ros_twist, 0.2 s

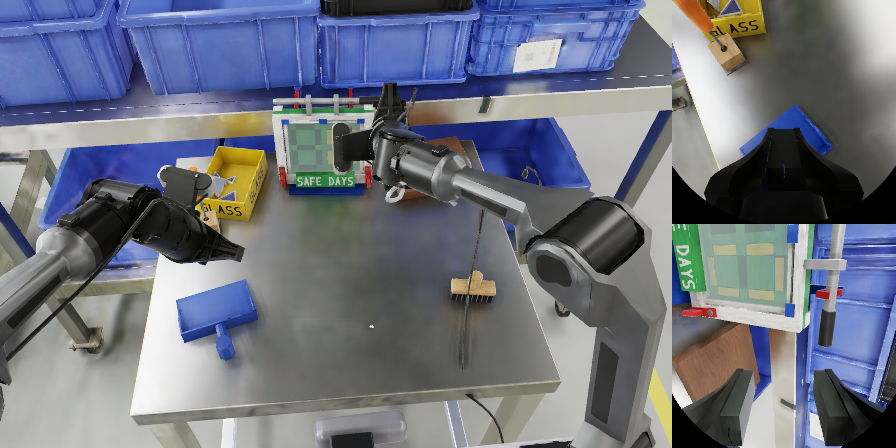R 507 -109 176, 87 -9 -49, 49 -1 87, 45. L 317 179 120, 44 -18 -88, -38 -92 0, 0. Camera -196 19 736, 67 -4 -75, -7 -100 -2

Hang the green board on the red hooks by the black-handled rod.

right_twist: {linear: {x: -0.060, y: -0.048, z: 0.003}, angular: {x: 0.02, y: 0.01, z: -0.01}}
right_gripper: {position: 0.046}
left_twist: {linear: {x: 0.000, y: 0.000, z: 0.000}, angular: {x: 0.00, y: 0.00, z: 0.00}}
left_gripper: {position: 0.000}
